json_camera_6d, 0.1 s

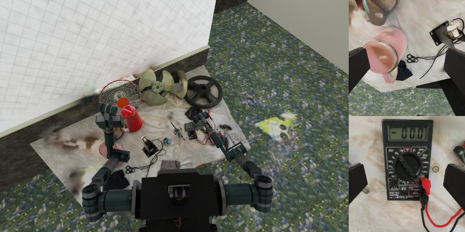R 154 124 1574, -2 37 93, 98 -16 8, 80. L -398 91 1231, -2 50 87, 100 -4 5, 79. Camera 1506, -1 -49 -87
{"right": {"position": [0.154, 0.124, 1.574], "rotation": [-0.181, -0.916, 0.359, 0.983, -0.162, 0.084], "gripper": 0.080}, "left": {"position": [-0.398, 0.091, 1.231], "rotation": [-0.062, -0.868, 0.493, 0.998, -0.044, 0.049], "gripper": 0.079}}

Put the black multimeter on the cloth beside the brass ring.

{"right": {"position": [0.170, 0.117, 1.546], "rotation": [-0.145, -0.918, 0.369, 0.989, -0.123, 0.084], "gripper": 0.080}, "left": {"position": [-0.398, 0.091, 1.231], "rotation": [-0.061, -0.867, 0.494, 0.998, -0.043, 0.048], "gripper": 0.080}}
